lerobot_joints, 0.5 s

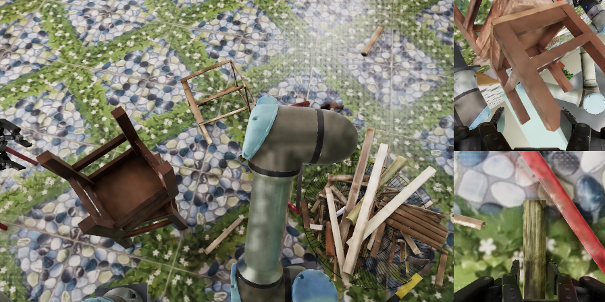R joints 77 -45 109 -154 -90 228, 586 -262 34, -1 0 -100, -87 -50 0, 38. L joints 115 -48 58 -25 -123 205, 438 462 448, -50 -84 -21, 66 -53 53, 68. Camera 62 -62 1187, 40 -5 -91, -12 -99 0
{"right_j1.pos": 77.3, "right_j2.pos": -45.0, "right_j3.pos": 108.7, "right_j4.pos": -154.1, "right_j5.pos": -89.7, "right_j6.pos": 228.4, "right_grip.pos": 43, "left_j1.pos": 115.0, "left_j2.pos": -48.0, "left_j3.pos": 58.2, "left_j4.pos": -25.0, "left_j5.pos": -122.9, "left_j6.pos": 205.3, "left_grip.pos": 78}

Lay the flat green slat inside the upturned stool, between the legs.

{"right_j1.pos": 77.3, "right_j2.pos": -43.8, "right_j3.pos": 108.6, "right_j4.pos": -155.2, "right_j5.pos": -89.7, "right_j6.pos": 228.4, "right_grip.pos": 43, "left_j1.pos": 115.0, "left_j2.pos": -48.0, "left_j3.pos": 58.2, "left_j4.pos": -25.0, "left_j5.pos": -122.9, "left_j6.pos": 205.3, "left_grip.pos": 78}
